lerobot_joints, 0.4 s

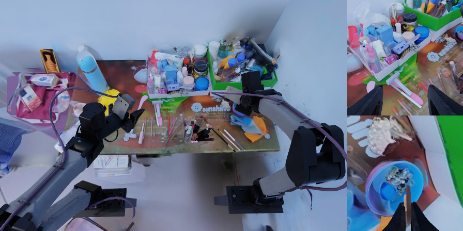R joints 7 96 60 -30 13 -57, 380 -306 98, 43 -19 -88, 77 -44 47, 5. L joints -18 61 30 7 22 9, 307 143 211, 69 -62 -37, -67 -74 1, 44. Camera -23 13 854, 42 -1 -91, -2 -100 0
{"right_j1.pos": 6.5, "right_j2.pos": 95.6, "right_j3.pos": 59.9, "right_j4.pos": -29.8, "right_j5.pos": 13.3, "right_j6.pos": -57.2, "right_grip.pos": 5, "left_j1.pos": -18.0, "left_j2.pos": 61.1, "left_j3.pos": 30.3, "left_j4.pos": 7.0, "left_j5.pos": 22.1, "left_j6.pos": 9.1, "left_grip.pos": 49}

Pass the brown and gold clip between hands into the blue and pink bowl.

{"right_j1.pos": 6.4, "right_j2.pos": 95.6, "right_j3.pos": 59.5, "right_j4.pos": -29.8, "right_j5.pos": 13.3, "right_j6.pos": -57.4, "right_grip.pos": 0, "left_j1.pos": -18.0, "left_j2.pos": 61.1, "left_j3.pos": 30.0, "left_j4.pos": 6.4, "left_j5.pos": 22.2, "left_j6.pos": 9.0, "left_grip.pos": 50}
